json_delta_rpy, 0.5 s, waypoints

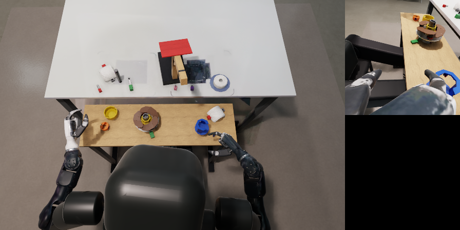R 293 -202 63, 4 87 -49, 100 0 8, 68, tips 0 74 171, 6 155 175, -6 102 117, -26 105 118, -44 107 116. L 385 370 142, 79 -58 21, 57 81 13, 25, tips -6 82 181, -5 131 185, 9 98 122, 27 101 123, 45 104 119. Camera 12 -37 1085, 37 1 -93, 4 -100 0

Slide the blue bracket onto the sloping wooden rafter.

{"right": {"position": {"x": 15.2, "y": -14.6, "z": -5.3}, "rotation": {"roll": -0.8, "pitch": -0.4, "yaw": -3.2}, "grip": 0.80, "ring": {"ring_x": 0.0, "ring_y": 0.0, "ring_z": -0.1}}, "left": {"position": {"x": 0.0, "y": 0.3, "z": 0.5}, "rotation": {"roll": 0.4, "pitch": 0.1, "yaw": -0.2}, "grip": 0.33, "thumb": {"thumb_x": 0.0, "thumb_y": 0.2, "thumb_z": 0.0}, "index": {"index_x": 0.0, "index_y": -0.7, "index_z": -0.3}}}
